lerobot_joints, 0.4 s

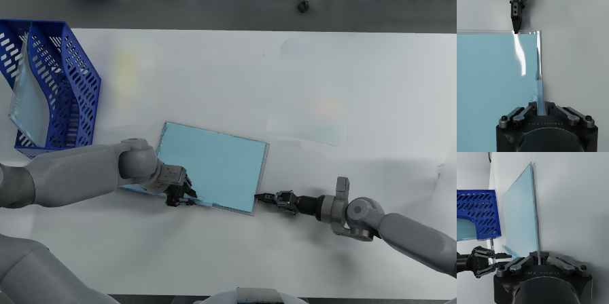R joints -30 35 -61 93 128 -20 -17, 350 -27 11, 23 89 -40, -17 -36 -92, 5. L joints 152 36 -73 -106 -40 13 34, 331 146 22, -10 -41 -91, -98 19 3, 15. Camera 94 48 1249, 30 1 -96, 3 -100 0
{"right_j1.pos": -29.5, "right_j2.pos": 35.4, "right_j3.pos": -60.9, "right_j4.pos": 93.1, "right_j5.pos": 127.5, "right_j6.pos": -19.9, "right_j7.pos": -17.3, "right_grip.pos": 5, "left_j1.pos": 152.4, "left_j2.pos": 36.2, "left_j3.pos": -72.5, "left_j4.pos": -105.7, "left_j5.pos": -40.2, "left_j6.pos": 13.3, "left_j7.pos": 33.6, "left_grip.pos": 15}

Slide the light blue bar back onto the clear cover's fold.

{"right_j1.pos": -29.5, "right_j2.pos": 35.4, "right_j3.pos": -60.9, "right_j4.pos": 93.1, "right_j5.pos": 127.5, "right_j6.pos": -19.9, "right_j7.pos": -17.4, "right_grip.pos": 0, "left_j1.pos": 154.3, "left_j2.pos": 42.9, "left_j3.pos": -74.4, "left_j4.pos": -108.1, "left_j5.pos": -45.3, "left_j6.pos": 17.8, "left_j7.pos": 28.0, "left_grip.pos": 0}
